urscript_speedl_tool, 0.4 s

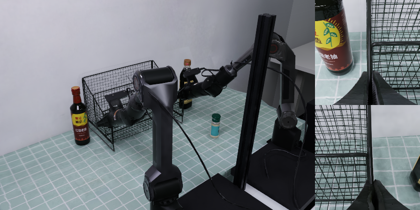R 90 601 1206, -52 51 69, 80 0 60, 2. L -192 603 996, -51 52 68, 80 0 60, 2. Camera 735, 0 48 88, 100 0 0

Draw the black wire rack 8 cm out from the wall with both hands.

speedl(in_tool([-0.044, 0.001, -0.072, 0.00, 0.00, 0.00]), a=5) # right
rq_move(255) # right
speedl(in_tool([-0.045, 0.003, -0.072, 0.00, -0.01, 0.01]), a=5) # left
rq_move(255) # left
